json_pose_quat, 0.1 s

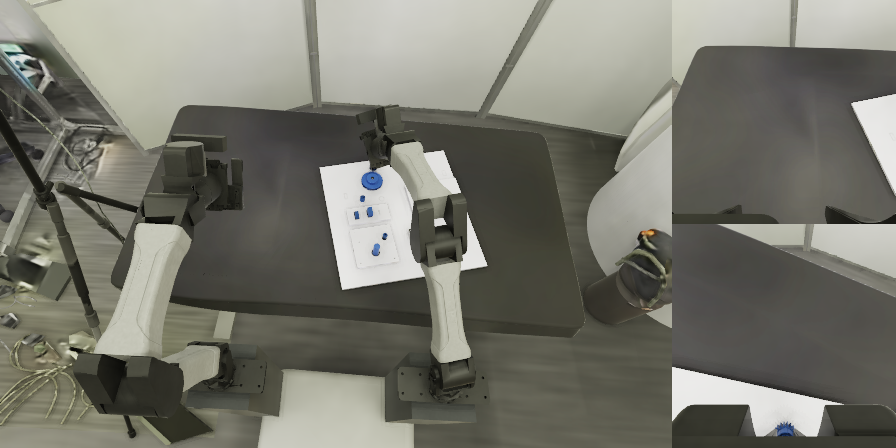R 580 -94 44, 57 25 -78, 41 -91 0, 12. L 337 249 233, 75 0 -66, -1 -100 -1, 73. Camera -95 -15 934, 47 2 -88, 5 -100 0
{"right": {"position": [0.580, -0.094, 0.044], "rotation": [0.069, -0.923, -0.196, -0.325], "gripper": 0.012}, "left": {"position": [0.337, 0.249, 0.233], "rotation": [0.003, -0.912, 0.006, -0.411], "gripper": 0.073}}

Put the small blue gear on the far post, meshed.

{"right": {"position": [0.583, -0.092, 0.040], "rotation": [0.060, -0.931, -0.168, -0.319], "gripper": 0.000}, "left": {"gripper": 0.074}}
